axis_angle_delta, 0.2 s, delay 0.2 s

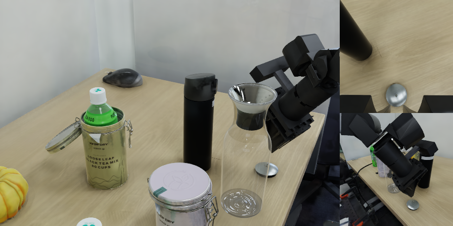R 312 -265 77, 54 -25 -80, -42 -91 1, 20. Camera 201 494 555, 38 -79 -48, -90 -43 0

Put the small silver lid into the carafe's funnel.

position: 0.8 -0.3 -2.6; rotation: 0.59 0.80 -0.10 0.3; gripper: 2.0
